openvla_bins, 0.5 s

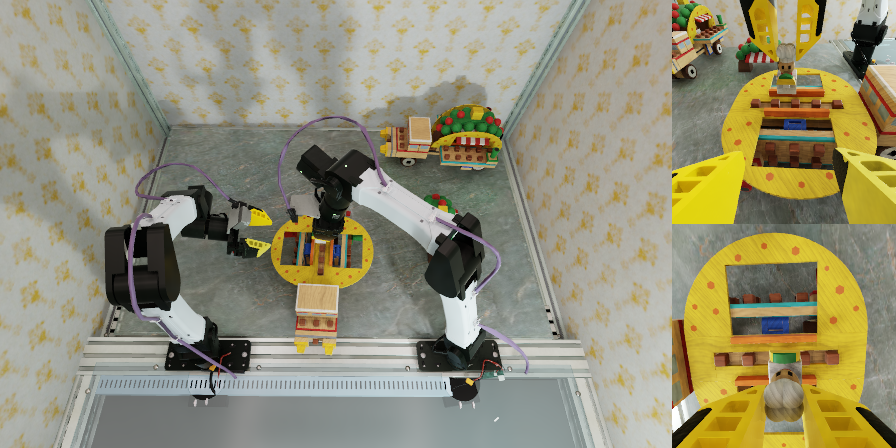R -33 12 885, -27 48 84, 7 -86 51, 22. L -170 24 902, 96 12 25, 3 86 -50, 60. Camera 954, 1 -49 -87

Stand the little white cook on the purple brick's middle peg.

128 130 132 128 127 128 0 128 128 128 128 128 128 164
